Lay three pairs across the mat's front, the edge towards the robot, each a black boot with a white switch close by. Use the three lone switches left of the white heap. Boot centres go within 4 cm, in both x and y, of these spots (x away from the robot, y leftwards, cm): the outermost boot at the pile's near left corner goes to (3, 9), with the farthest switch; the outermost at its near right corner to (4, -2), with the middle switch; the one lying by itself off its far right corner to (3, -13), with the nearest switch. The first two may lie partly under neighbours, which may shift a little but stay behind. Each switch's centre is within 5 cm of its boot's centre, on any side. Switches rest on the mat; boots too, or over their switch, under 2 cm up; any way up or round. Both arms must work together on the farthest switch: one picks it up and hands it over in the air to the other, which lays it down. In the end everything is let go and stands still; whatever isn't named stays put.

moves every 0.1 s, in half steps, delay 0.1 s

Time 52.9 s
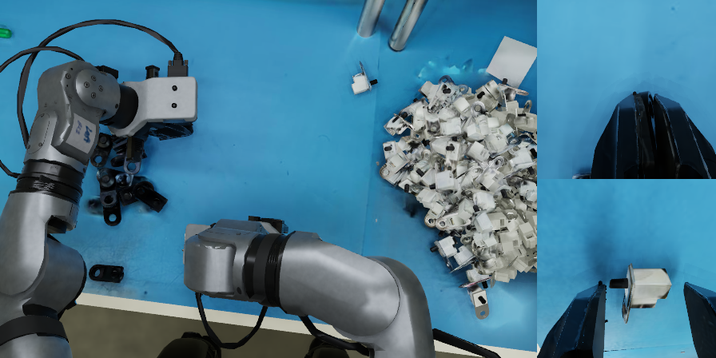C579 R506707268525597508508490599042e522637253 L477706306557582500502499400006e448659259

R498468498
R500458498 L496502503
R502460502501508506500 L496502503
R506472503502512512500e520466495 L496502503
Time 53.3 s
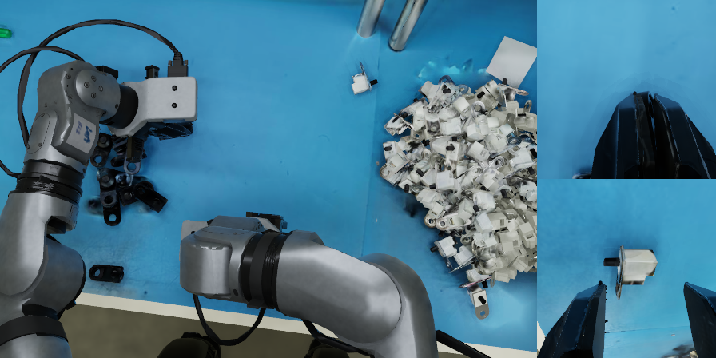C579 R506701268524597509509489599042e524632253 L477706306557582500502499400006e448659259

R516478512507524523500e554472497 L496502503
R525480519513534533500 L496502503
R538482525516546544500 L500492502
R539478531519550552500 L502482502
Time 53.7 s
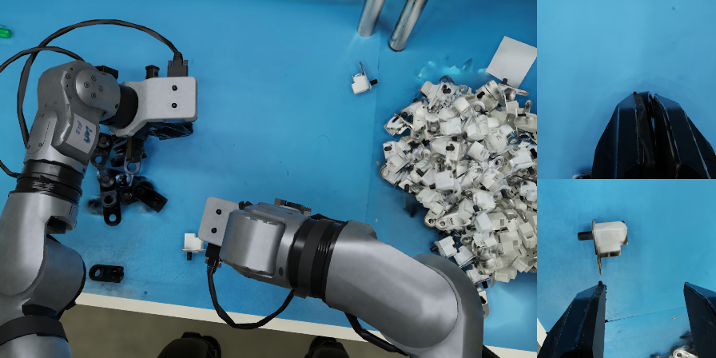C579 R512697272510599512532485593042e536628251 L477706306557582501503499400006e447659259

R537476537522552556500 L511468492
R534474542524550557500 L522456485
R526478543524546553500e590534449 L534458465498498500495
R520480544523542547500e570540452 L543466446498496500495
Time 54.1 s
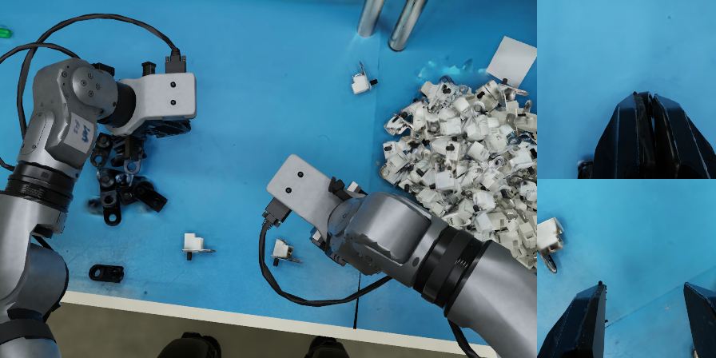C579 R522694279486596525567490574042e556631243 L478701304555583502505499400006e442659257

R512478545522534541500 L557474415498492502495
R513474551525532535500 L567476398500488502495
R508480545522524527500 L579482386500488502495
R506484540517520522500 L583486385502490500496
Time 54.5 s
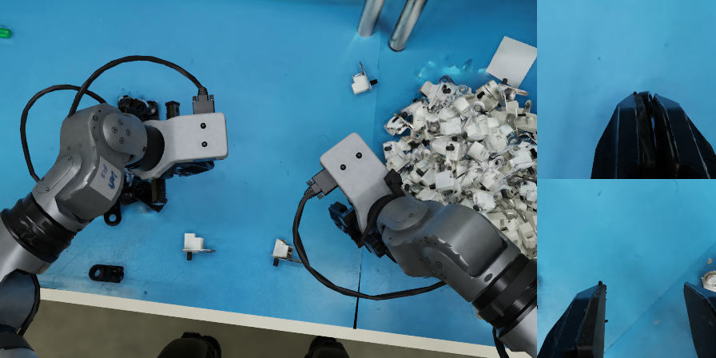C579 R526693284474589538582500557042e564636237 L489698288553585505511499401005e438662253

R516492554520522515500 L584494393502494498496
R528498571522526513500e504538499 L581500402501494496496
R529508591528530512500e493552509 L572504421503494495495
R528512603530532512500 L563508427501496496495
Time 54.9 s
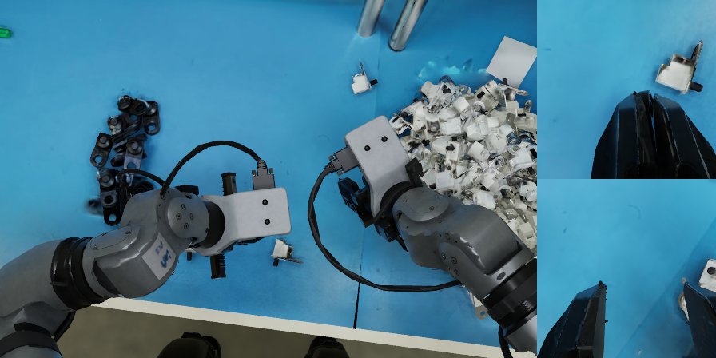C579 R529697293473583549589502545042e565641237 L505699271554583509515501401006e445669253

R526506603532532510500 L553514430
R527508593527530508500 L550518441495502495495
R522506574523524507500 L531530461
R521502562519520505500 L519538477
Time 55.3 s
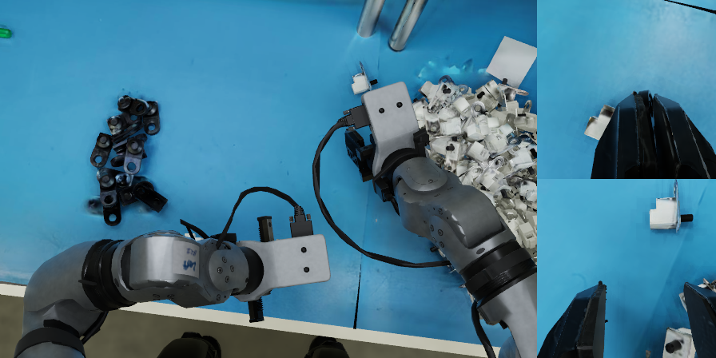C579 R533701308480574564596501529042e561649240 L513702260556583507513500401006e450672254

R516498544515512504500 L511530492e486494500
R510494531510508503500 L508522497e485486506
R506492517508504501500 L507512495
R501492510 L509504491
